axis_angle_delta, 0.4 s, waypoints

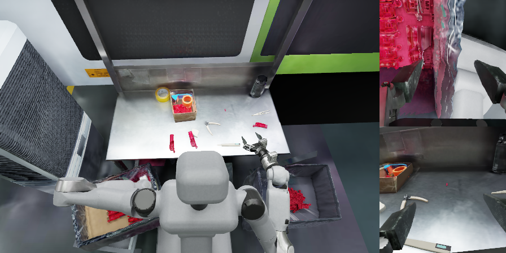R 417 -325 172, 92 28 -27, 29 -96 0, 88. L 125 256 -154, 3 -9 -100, 33 -94 9, 67. Camera -154 38 1262, 50 -1 -86, -1 -100 0

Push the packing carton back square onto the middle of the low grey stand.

left position: -2.3 -0.6 -4.3; rotation: 0.94 0.32 -0.08 3.3; gripper: 6.6
